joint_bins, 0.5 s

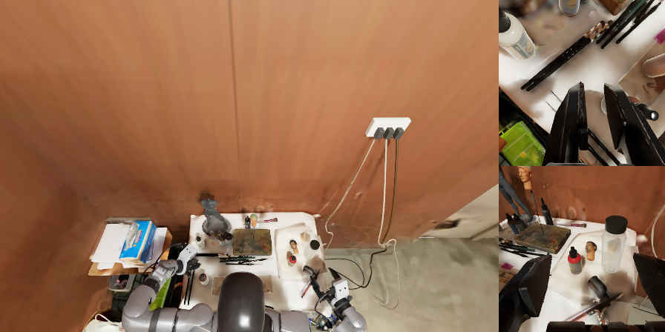R joints 15 -15 -70 -38 23 47 79, 171 -281 184, 90 37 -25, 37 -93 -6, 80. L joints -68 108 -90 -14 -75 14 -32, 239 221 89, 36 -52 -77, -68 -72 17, 18. Camera -54 -10 1087, 65 1 -76, 1 -100 0

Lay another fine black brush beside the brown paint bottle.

128 128 128 128 128 128 128 255 118 101 136 141 147 137 108 58
